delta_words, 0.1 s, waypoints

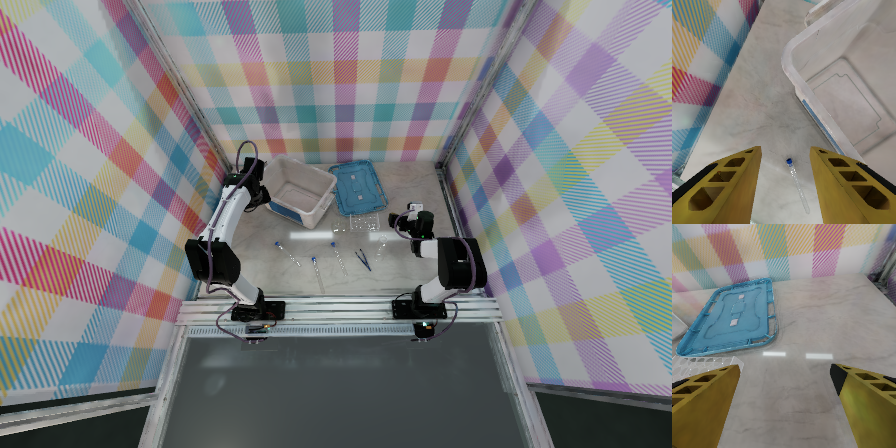R 282 877 559, -16 45 88, 99 13 11, 93. L -323 748 547, -26 88 40, 90 6 44, 46. Camera 963, -1 86 51, 100 2 0

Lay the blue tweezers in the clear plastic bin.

L right 6 up 9 away 19 tipnear 6 ccw 26 tipright 16 close 1
